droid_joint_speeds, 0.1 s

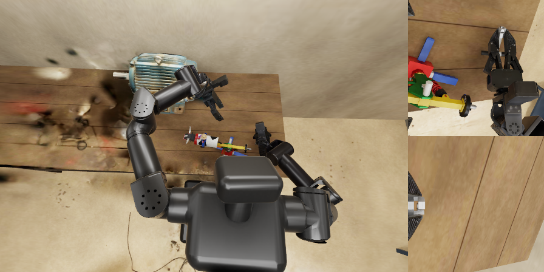R joints -7 -41 37 -107 -45 40 -42, 458 -255 78, 71 -16 -69, 14 -93 35, 21. L joints -86 28 -96 -72 56 38 -67, 450 14 266, -38 -59 -72, -89 1 46, 103. Camera 50 92 1179, 29 2 -96, 8 -100 0

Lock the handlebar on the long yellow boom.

[0.30, -0.37, 0.30, -0.28, 1.02, -0.20, 0.08, 1.00, 0.00, 0.00, 0.00, 0.00, 0.00, 0.00, 0.00, 0.00]
